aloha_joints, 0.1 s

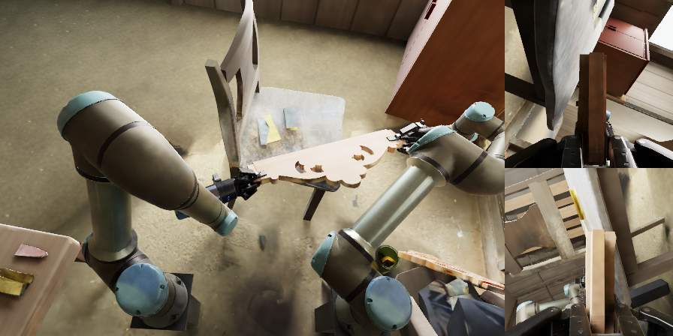R joints 45 -21 41 -26 -54 -245, 600 -483 65, -16 98 -7, -35 -13 -93, 24. L joints 52 -67 142 -71 114 -109, 411 9 72, 47 -88 -6, 35 13 93, 23. Camera -102 36 994, 51 1 -86, 5 -100 2
[0.904, -1.173, 2.480, -1.243, 1.986, -1.901, 0.27, 0.789, -0.359, 0.719, -0.449, -0.942, -4.280, 0.27]

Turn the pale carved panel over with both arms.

[0.893, -1.044, 2.489, -1.419, 1.954, -1.690, 0.00, 0.796, -0.274, 0.636, -0.394, -0.930, -4.545, 0.00]
